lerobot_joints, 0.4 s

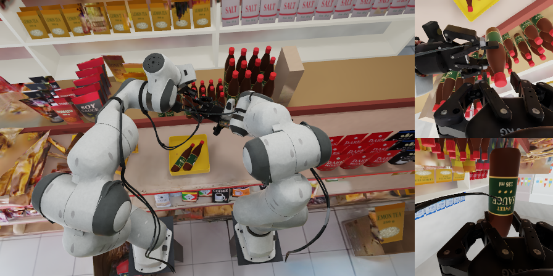R joints -7 0 14 -148 123 108 -153, 517 20 303, 49 87 1, -87 49 0, 43. L joints -31 -17 9 -132 -4 140 17, 518 23 376, 35 -24 -91, 57 82 1, 46. Camera -161 -16 1234, 47 -3 -88, -8 -100 -1
{"right_j1.pos": -6.8, "right_j2.pos": 0.2, "right_j3.pos": 14.1, "right_j4.pos": -148.2, "right_j5.pos": 122.8, "right_j6.pos": 108.4, "right_j7.pos": -152.9, "right_grip.pos": 50, "left_j1.pos": -31.0, "left_j2.pos": -17.2, "left_j3.pos": 8.9, "left_j4.pos": -132.2, "left_j5.pos": -4.0, "left_j6.pos": 139.7, "left_j7.pos": 17.0, "left_grip.pos": 52}

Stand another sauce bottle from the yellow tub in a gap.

{"right_j1.pos": -6.8, "right_j2.pos": 0.2, "right_j3.pos": 14.1, "right_j4.pos": -148.2, "right_j5.pos": 122.8, "right_j6.pos": 108.4, "right_j7.pos": -152.9, "right_grip.pos": 4, "left_j1.pos": -30.9, "left_j2.pos": -16.5, "left_j3.pos": 8.7, "left_j4.pos": -131.2, "left_j5.pos": -2.9, "left_j6.pos": 138.7, "left_j7.pos": 16.2, "left_grip.pos": 3}
